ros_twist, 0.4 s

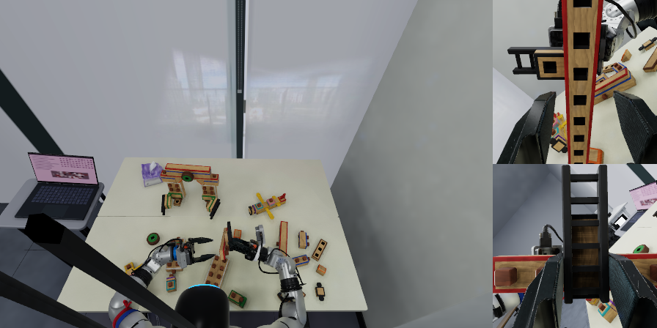R 306 -46 206, 28 93 25, 69 -1 -72, 31. L 293 24 188, 9 -99 7, -72 -12 -69, 47. Camera -62 -68 1000, 68 -4 -73, -3 -100 2

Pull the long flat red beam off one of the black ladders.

right_twist: {linear: {x: -0.001, y: 0.001, z: 0.002}, angular: {x: 0.01, y: 0.00, z: 0.00}}
right_gripper: {position: 0.000}
left_twist: {linear: {x: 0.000, y: 0.000, z: 0.000}, angular: {x: 0.00, y: 0.00, z: 0.00}}
left_gripper: {position: 0.047}
